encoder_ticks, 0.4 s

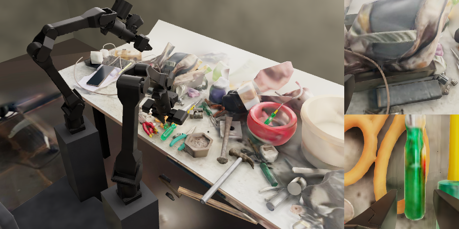R joints 37 106 66 -36 3 13, 310 -3 26, 23 10 -97, 39 -92 0, 26. L joints 0 70 73 -43 0 0, 354 220 282, 76 0 -65, 0 -100 0, 86. Camera -316 -891 872, 48 65 -59, 81 -59 0
2464,3257,2802,1640,2081,2197,26,2045,2845,2881,1554,2043,2046,86

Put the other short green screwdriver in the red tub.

2465,3267,2796,1658,2081,2197,0,2045,2845,2881,1554,2043,2046,86
